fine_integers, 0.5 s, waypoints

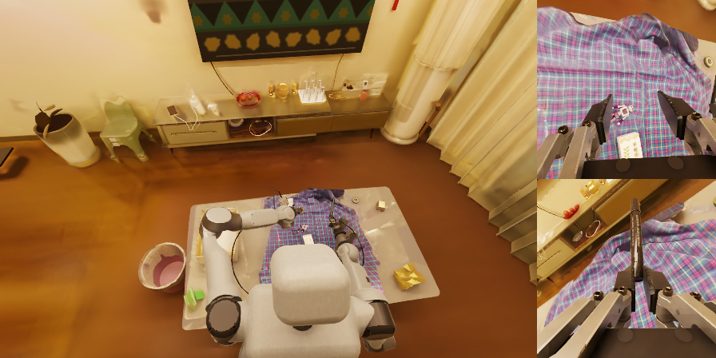R 598 -299 140, 91 3 -41, -21 -83 -52, 13. L 613 -97 188, 50 -34 -80, 3 -91 40, 50. Camera -117 70 1427, 62 0 -78, -4 -100 -3
59766,-29932,14003,-22942,6713,-14599,1290,61277,-9664,18850,26504,1876,7036,4967

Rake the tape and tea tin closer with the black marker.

62253,-37378,14527,-22540,9686,-13856,0,61281,-9658,18840,26534,1738,7055,5008
